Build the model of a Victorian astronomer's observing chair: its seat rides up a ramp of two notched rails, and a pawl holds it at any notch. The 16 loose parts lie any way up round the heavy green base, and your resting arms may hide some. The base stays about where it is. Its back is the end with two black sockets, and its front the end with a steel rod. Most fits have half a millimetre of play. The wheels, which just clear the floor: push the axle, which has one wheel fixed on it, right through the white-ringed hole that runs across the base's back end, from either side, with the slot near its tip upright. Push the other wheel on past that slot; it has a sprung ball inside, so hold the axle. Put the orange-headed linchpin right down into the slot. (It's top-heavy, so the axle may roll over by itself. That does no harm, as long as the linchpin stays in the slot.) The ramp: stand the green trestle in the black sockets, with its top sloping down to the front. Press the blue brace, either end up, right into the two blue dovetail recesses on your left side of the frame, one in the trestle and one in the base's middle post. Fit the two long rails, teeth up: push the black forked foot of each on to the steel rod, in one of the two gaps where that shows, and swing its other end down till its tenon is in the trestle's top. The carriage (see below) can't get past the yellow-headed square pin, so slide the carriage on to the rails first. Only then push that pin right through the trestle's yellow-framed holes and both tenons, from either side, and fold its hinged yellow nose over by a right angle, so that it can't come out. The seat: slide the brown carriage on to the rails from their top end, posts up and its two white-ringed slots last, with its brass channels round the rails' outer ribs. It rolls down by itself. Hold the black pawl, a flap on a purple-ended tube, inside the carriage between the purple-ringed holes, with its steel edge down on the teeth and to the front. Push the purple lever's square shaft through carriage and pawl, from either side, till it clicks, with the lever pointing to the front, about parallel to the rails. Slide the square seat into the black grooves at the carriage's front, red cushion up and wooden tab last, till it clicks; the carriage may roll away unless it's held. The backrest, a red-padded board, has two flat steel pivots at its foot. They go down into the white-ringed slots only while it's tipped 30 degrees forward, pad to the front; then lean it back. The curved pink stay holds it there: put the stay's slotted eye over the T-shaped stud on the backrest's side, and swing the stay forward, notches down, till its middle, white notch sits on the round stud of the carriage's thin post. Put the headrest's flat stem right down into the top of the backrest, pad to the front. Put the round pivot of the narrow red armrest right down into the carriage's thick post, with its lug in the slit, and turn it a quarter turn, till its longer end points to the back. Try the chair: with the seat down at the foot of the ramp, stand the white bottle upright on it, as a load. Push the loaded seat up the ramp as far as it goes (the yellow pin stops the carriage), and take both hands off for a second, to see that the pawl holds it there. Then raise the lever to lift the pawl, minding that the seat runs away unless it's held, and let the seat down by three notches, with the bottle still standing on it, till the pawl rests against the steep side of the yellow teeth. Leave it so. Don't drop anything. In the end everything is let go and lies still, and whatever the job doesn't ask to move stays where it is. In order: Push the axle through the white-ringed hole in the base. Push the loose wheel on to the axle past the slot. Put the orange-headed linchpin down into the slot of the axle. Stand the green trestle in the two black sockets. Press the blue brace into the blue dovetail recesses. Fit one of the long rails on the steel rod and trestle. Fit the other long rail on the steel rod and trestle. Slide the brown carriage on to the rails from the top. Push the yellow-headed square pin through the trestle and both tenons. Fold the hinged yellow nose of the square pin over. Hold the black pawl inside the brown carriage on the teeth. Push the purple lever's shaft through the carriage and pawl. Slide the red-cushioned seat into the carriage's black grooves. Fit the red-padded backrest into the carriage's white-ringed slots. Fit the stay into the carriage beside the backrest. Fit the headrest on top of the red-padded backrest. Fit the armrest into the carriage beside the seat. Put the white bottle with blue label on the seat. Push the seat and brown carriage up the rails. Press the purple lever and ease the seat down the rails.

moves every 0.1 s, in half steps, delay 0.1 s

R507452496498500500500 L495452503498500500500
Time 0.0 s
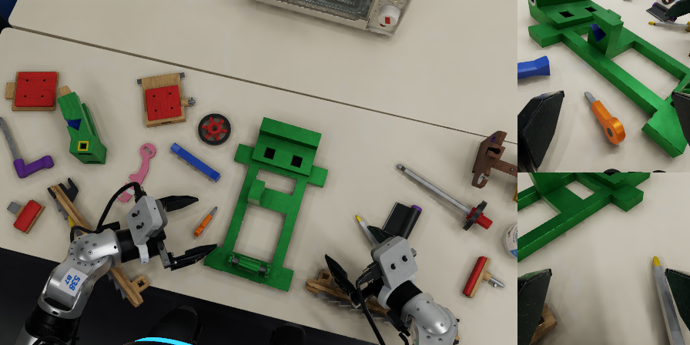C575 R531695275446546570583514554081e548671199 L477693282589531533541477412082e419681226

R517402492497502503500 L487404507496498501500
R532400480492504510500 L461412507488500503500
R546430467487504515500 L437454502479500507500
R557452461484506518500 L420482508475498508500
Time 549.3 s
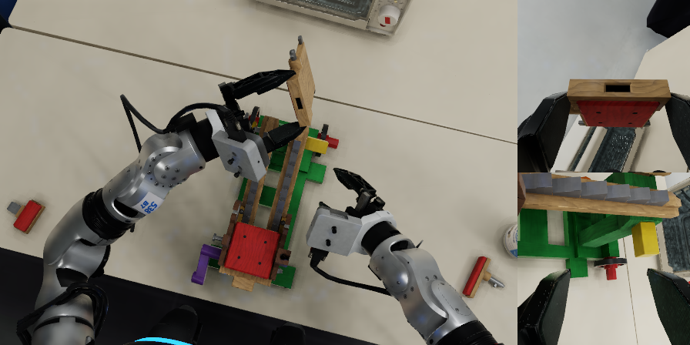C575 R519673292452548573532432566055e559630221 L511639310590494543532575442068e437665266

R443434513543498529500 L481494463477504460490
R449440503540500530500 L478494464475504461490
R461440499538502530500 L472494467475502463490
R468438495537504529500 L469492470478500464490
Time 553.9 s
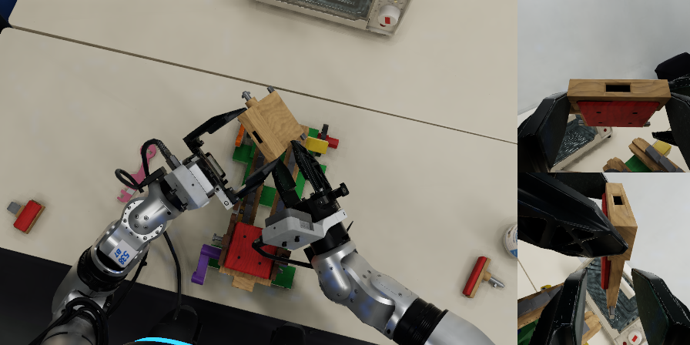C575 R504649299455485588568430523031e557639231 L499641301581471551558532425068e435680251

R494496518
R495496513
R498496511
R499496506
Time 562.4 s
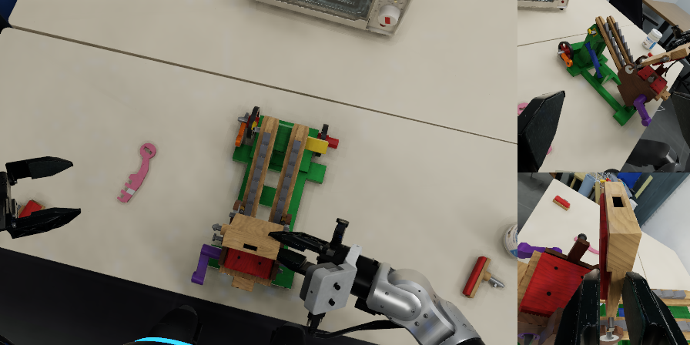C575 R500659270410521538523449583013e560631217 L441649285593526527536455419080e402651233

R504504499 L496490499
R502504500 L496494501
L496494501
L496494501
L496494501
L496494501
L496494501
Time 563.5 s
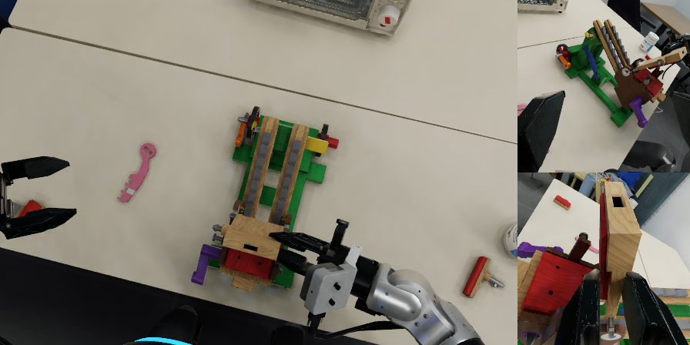C575 R500659270410521538523450583013e560632217 L440648285593525528536454419080e402650233

hold
R500502502
R501504504
R501508504
R501508506
R501508504
R499508504
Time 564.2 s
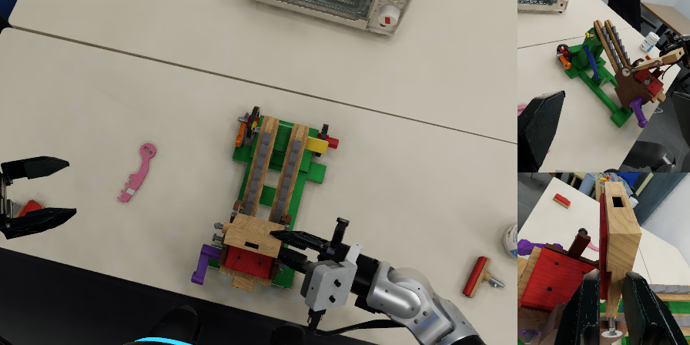C575 R500661271410521538524451584013e560632218 L440648285593525528536454419080e401650233

R499510504
R501512504
R501512504
R501510504
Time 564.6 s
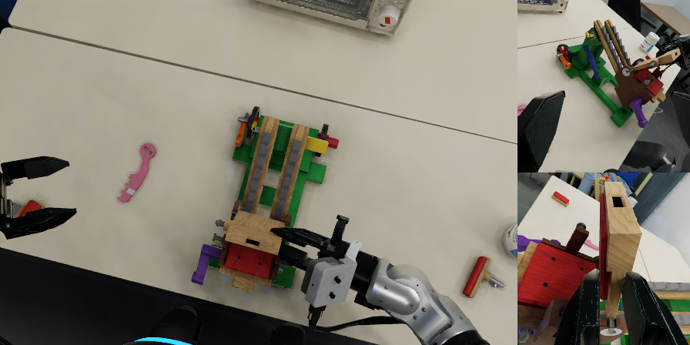C575 R500662272410521538524450583013e560634219 L440648285593525528536454419080e401650233

R501512504
R501512504
R503512503499500496490
R505512503
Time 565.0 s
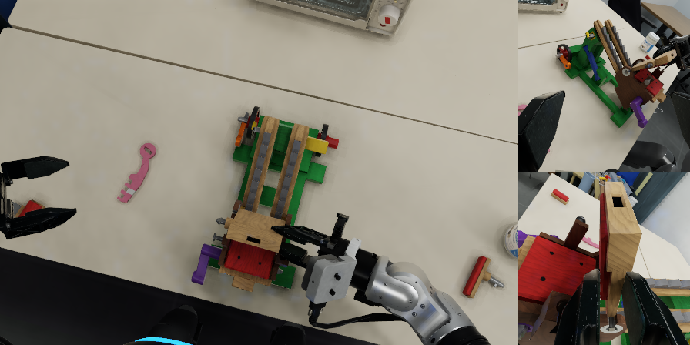C575 R500664273410521538524450583014e560635220 L440648285593525528536454419080e401650233

R504512501499502494490
R507514503497502495490
R507514503497502495490
R507514503497502495490
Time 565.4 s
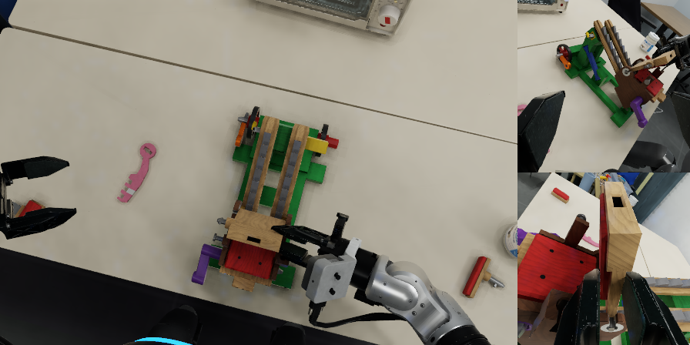C575 R501664272410521538523450583014e560635221 L440648285593525528536454419080e401650233

R504512501497502495490
R504512501497502495490
R504512501497502495490
R505512503497502495490
R505512503497502495490
R504512501
R504510501
R504510501
R504512501
R504512501
R504512501
R504512501
R507512503
R507512503
R504510501
R504510501
R504510501
R504510501
R504510501
R504510501
R503498503484500504490
R502488508472498511490
R503488512460498513490
R504492516458500514490
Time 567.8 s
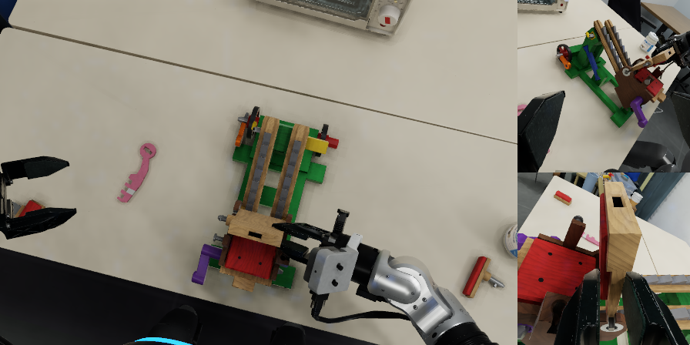C575 R501663274409523534524463590014e559634222 L440648285593525528536454419080e401650233

R504494516458500512490
R504494516458500512490
R504496516456500512490
R504496516456498512490
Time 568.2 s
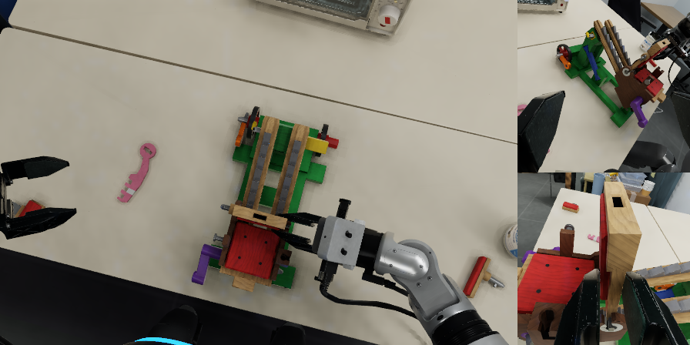C575 R502662277407525528526489596014e558633225 L440648285593525528536454419080e401650233

R504498516456498512490
R504500516458498512490
R502500510473500508490
R502502510473500508490
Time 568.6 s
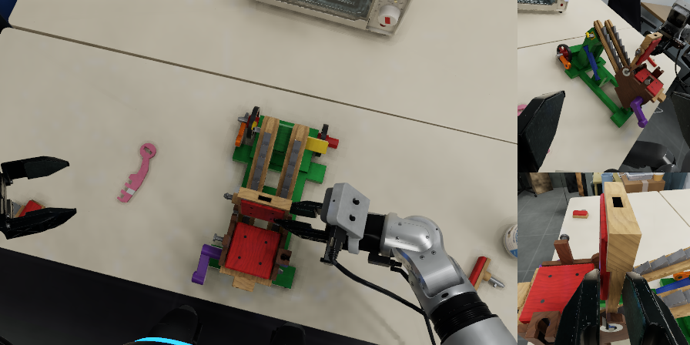C575 R502662279406525522526514596014e557633228 L440648285593525528536454419080e401650233

R502502510469498509490
R502502508473498506490
R502504510471498507490
R502504510467498507490
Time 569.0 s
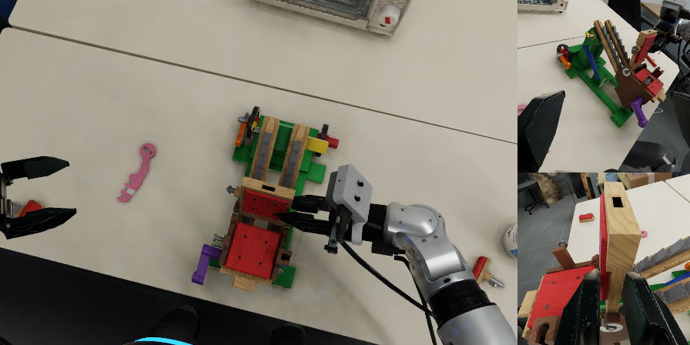C575 R503662281405524518525530592014e556634231 L440648285593525528536454419080e401650233

R502504508473498506490e493516516
R501502504486500503490e499514506
hold
R496498499
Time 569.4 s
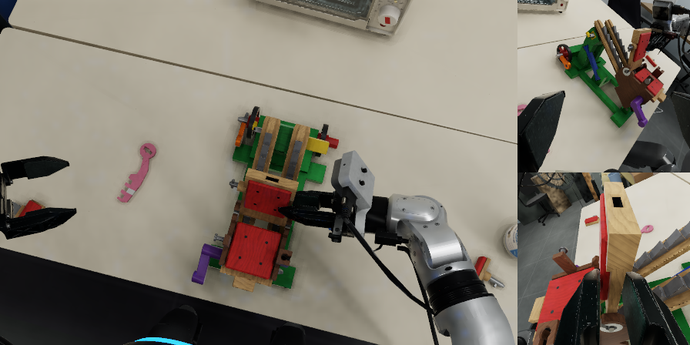C575 R503663283404523516524543587014e555636233 L440648285593525528536454419080e401650233

R496498499
R496500499
hold
hold
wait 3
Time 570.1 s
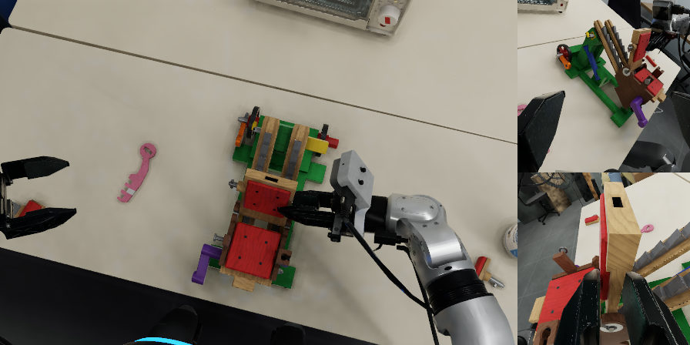C575 R503663282404523515524542587014e555636233 L440648285593525528536454419080e401650233

hold
hold
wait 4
L498508517509498512500
L497514531520496524500
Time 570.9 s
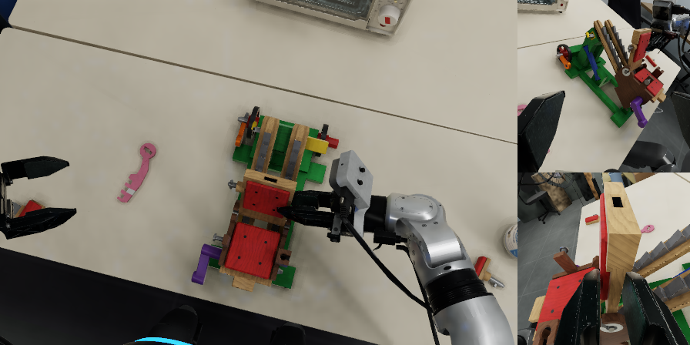C575 R503663282404523515524542588014e555636233 L441648285593526528537455418080e402650234

L490524545526492535477
L486532548527490537477
L484530547527492539488
L483528545529494539500
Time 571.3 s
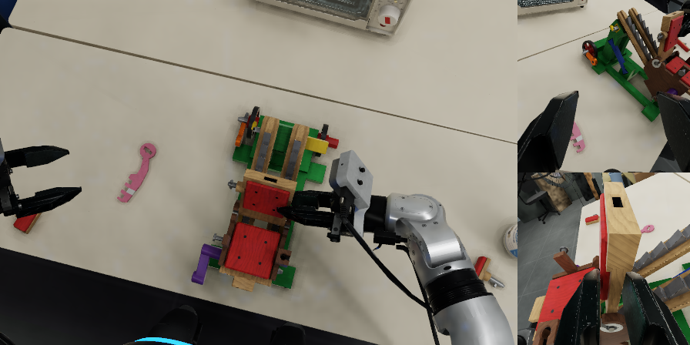C575 R503663282404523515524542588014e555636233 L439653293584539537548477415058e402648235

L483522543529496539500
L485520542529496539500
L486516540529498539500
L486514538531500536500
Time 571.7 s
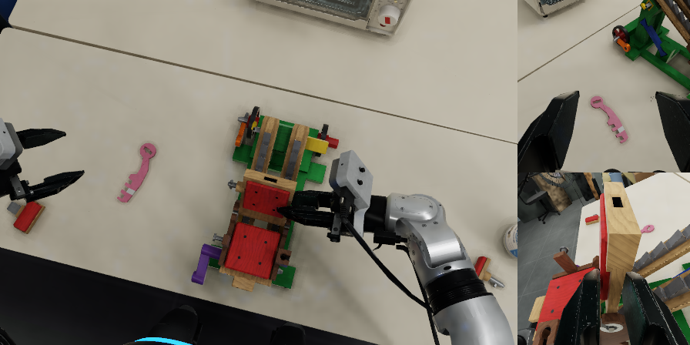C575 R503663282404523515524542588014e555636233 L436656300573551545551502414058e402647236

L488510538531502536500
L489506535531502538500
L491504533531504538500
L493502532531506538500
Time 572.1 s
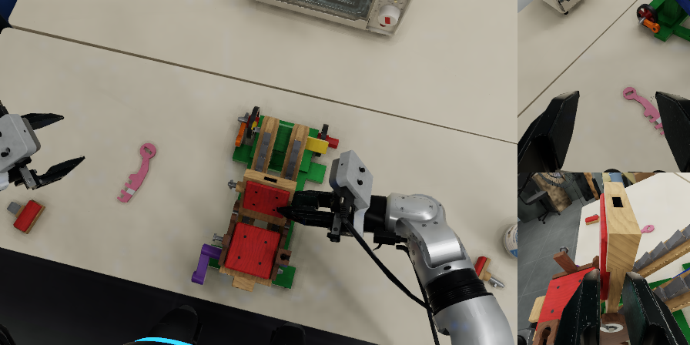C575 R503663282404523515524542588014e555636233 L435658305563557553546528416058e402645238

L495498532531508536500
L498498529531508536500
L500496527531510536500
L502494526531512536500
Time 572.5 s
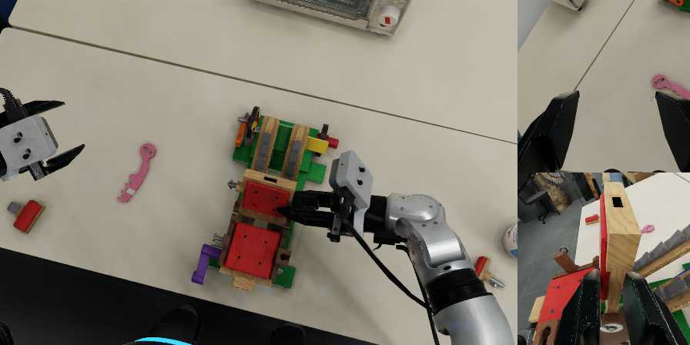C575 R503663282404523515524542588014e555636233 L435659310553560560534550420058e403644239

L505492523531514536500
L507494521528514535500
L510494518528516535500
L512494518528518535500
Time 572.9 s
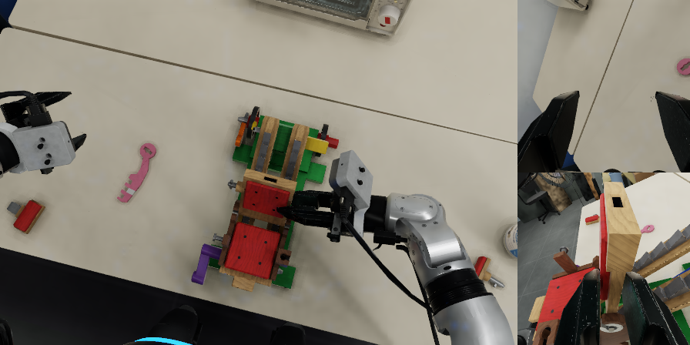C575 R503663282404523515524542588014e555636234 L436658313546560565514568428058e403641240

L514496515528518535500
L515496513526520535500
L519498510526520535500
L520498508526522533500
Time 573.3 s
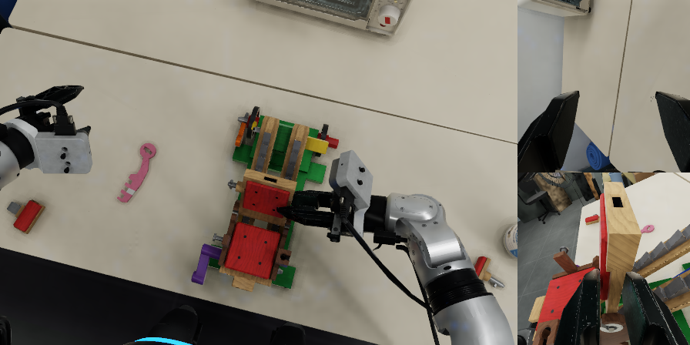C575 R503663282404523515524542588014e555636234 L439658315542559569491579439058e404638241

L520502506524522534500e507472503
L519502504522524534500e507476505
L521508501520524534500
L520514500518524533500
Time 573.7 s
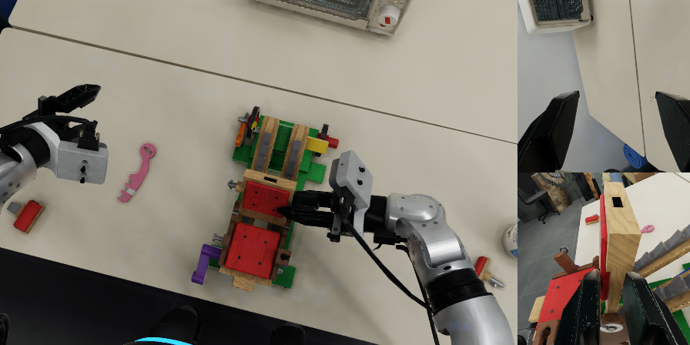C575 R503663282404523515524542588014e555636234 L444657316541557571466582454058e405635242

L520520498518524535500
L519520494516526535500
L519520494516526535500
L521518491516528533500
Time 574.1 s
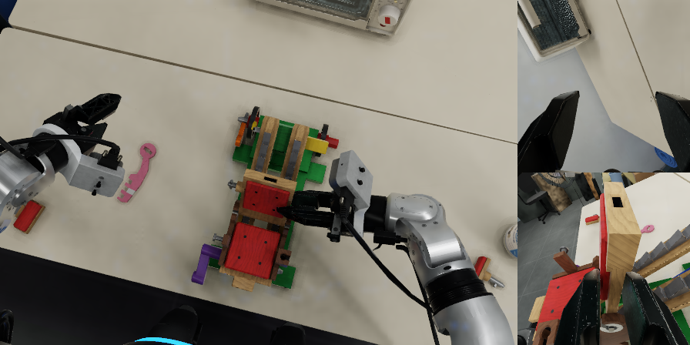C575 R503663282404523515524542588014e555636234 L448661314541559570444577468058e405637243

L520522489516528533500
L518522488514528534500
L518524488514530534500
L517526486512530534500
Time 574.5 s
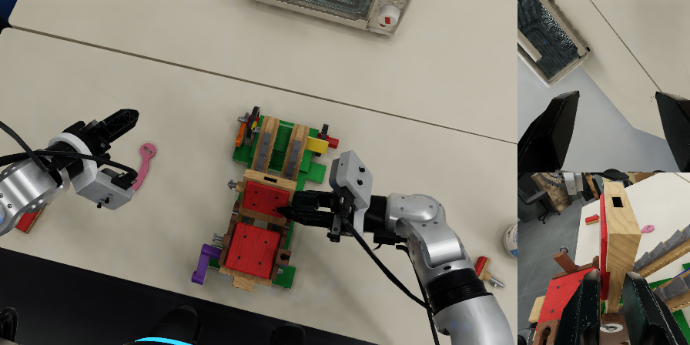C575 R503663282404523515524542588014e555636234 L451665312541562567426565485058e405639244

L513530485510530535500
L511530483510530535500
L506534482508530535500
L506536480506530536500
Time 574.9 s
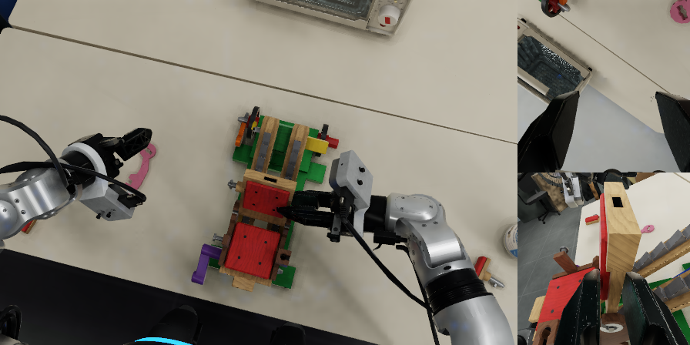C575 R503663282404523515524542588014e555636234 L453672308539568562413549502058e405640246

L501536479506530536500
L497538478504530536500
L491540479502530536500
L489538480502530536500
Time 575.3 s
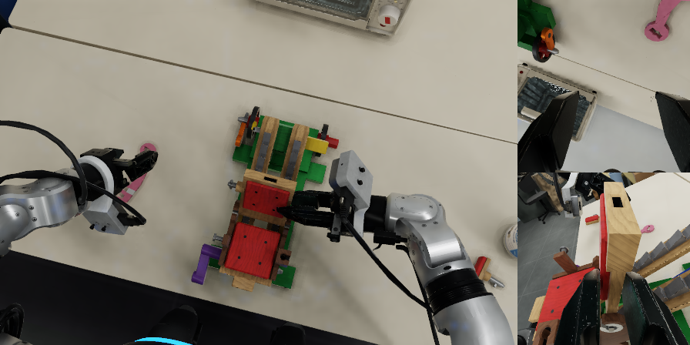C575 R503663282404523515524542588014e555636234 L453679304535575556406529519058e406641246

L491526488501518524500
L489522488500516520500
L490520490500516520500
L487520489501516522500
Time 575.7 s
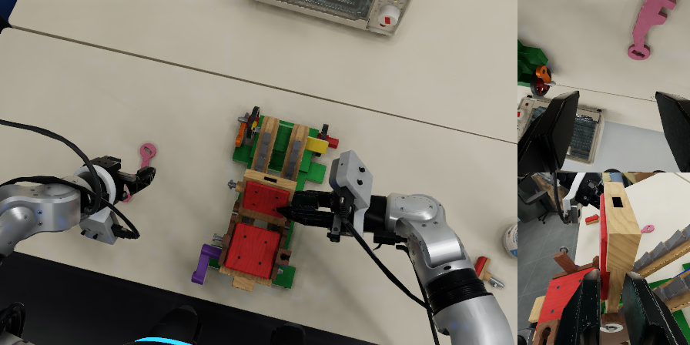C575 R503663282404523515524542588014e555636234 L451684300530581551406515530058e406641247

L492514494502512516500
L493512495501510512500
L491510498501508512500
L491510498501508512500
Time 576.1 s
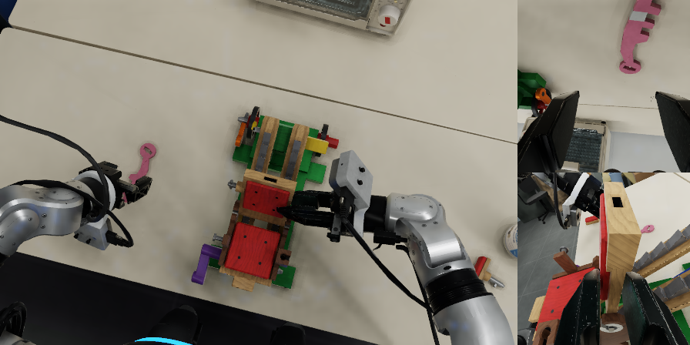C575 R503663282404523515524542588014e555636234 L449687298525583549407507536058e406642247

L491508498501508512500
L491508498501508512500
L495506497502508508500
L498504500501504504500
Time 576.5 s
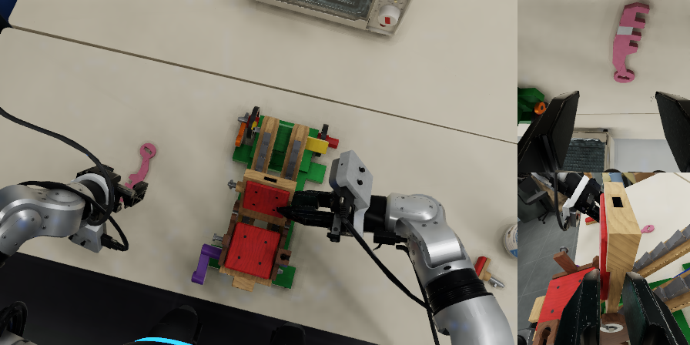C575 R503663282404523515524542588014e555636234 L447688297522585547408502540058e406642247

hold
L501500504
L501498506
L501498506
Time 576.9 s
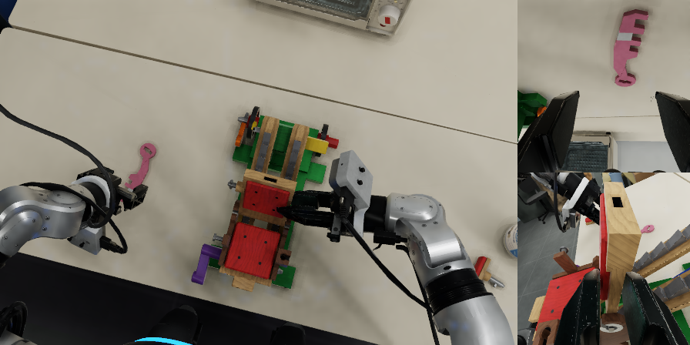C575 R503663282404523515524542588014e555636234 L447689297522586546409501541058e406642247

L501498506
L501496506
L501496506
L501498506
L501498506
L501498506
L501498506
L501498506
L501498506
L501496506
L501498506
L499498504
L499498504
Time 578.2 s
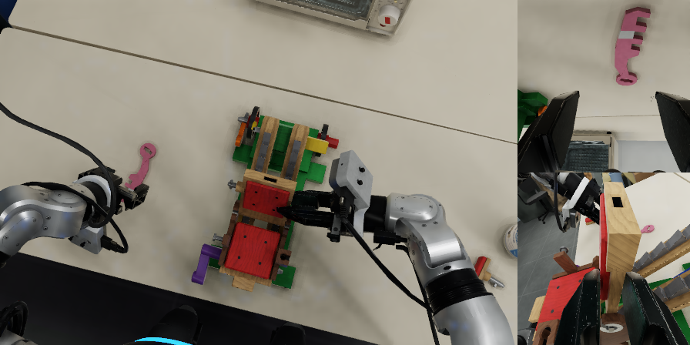C575 R503663282404523515524542588014e555636234 L447689297522586547409501541058e406642248

L499498504
L499498504
L499498504
hold
L499498504
L499498504
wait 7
L502522508500500502479
